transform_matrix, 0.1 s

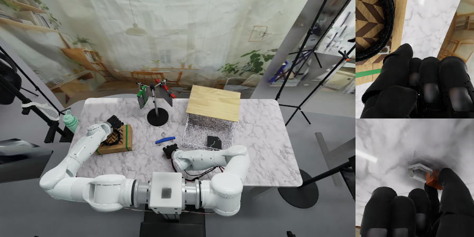R 338 43 12, -19 52 -83, -98 -14 14, 12, tips 7 -131 190, 20 -143 182, 11 -119 113, 15 -111 103, 21 -115 96. L 492 402 141, 16 34 -93, 91 -42 0, 0, tips -6 155 189, -11 145 191, -11 118 119, -7 115 105, 2 117 92. Camera -141 -50 1289, 52 2 -85, 2 -100 -1
right matrix: 0.039 -0.980 -0.194 0.338 -0.841 -0.137 0.523 0.043 -0.539 0.143 -0.830 0.012; gripper: 0.012; thumb: 0.007 -0.131 0.190; index: 0.020 -0.143 0.182; middle: 0.011 -0.119 0.113; ring: 0.015 -0.111 0.103; little: 0.021 -0.115 0.096
left matrix: 0.394 0.906 0.156 0.492 0.841 -0.423 0.338 0.402 0.372 -0.002 -0.928 0.141; gripper: 0.000; thumb: -0.006 0.155 0.189; index: -0.011 0.145 0.191; middle: -0.011 0.118 0.119; ring: -0.007 0.115 0.105; little: 0.002 0.117 0.092

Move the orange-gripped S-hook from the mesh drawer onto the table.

right matrix: 0.045 -0.982 -0.184 0.342 -0.840 -0.137 0.524 0.043 -0.540 0.131 -0.831 0.013; gripper: 0.023
